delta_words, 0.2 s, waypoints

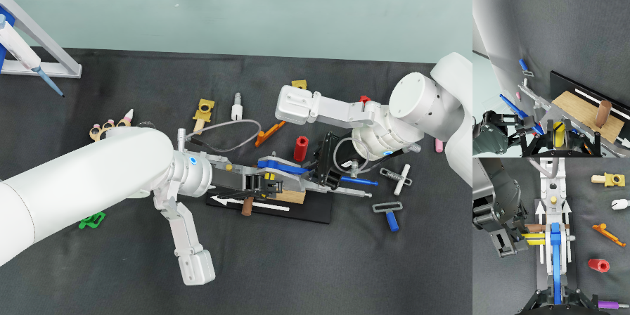R 117 839 396, -48 87 8, 18 1 98, 9. L 44 845 361, 71 69 13, -70 69 15, 14. Camera 955, 0 89 45, 100 0 0

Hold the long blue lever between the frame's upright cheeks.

R away 1 tipaway 0 open 13 L near 1 ccw 1 close 14
